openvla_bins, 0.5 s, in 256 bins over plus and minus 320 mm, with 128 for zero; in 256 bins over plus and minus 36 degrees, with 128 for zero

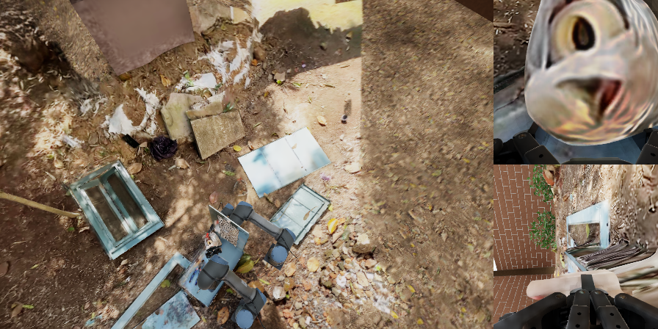R -352 630 2304, -64 75 -16, 11 29 95, 0. L -309 783 2279, -20 -11 97, 93 -33 15, 87. Camera 2518, 0 -41 -91

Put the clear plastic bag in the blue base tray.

128 128 128 128 128 128 0 129 131 126 128 128 128 255
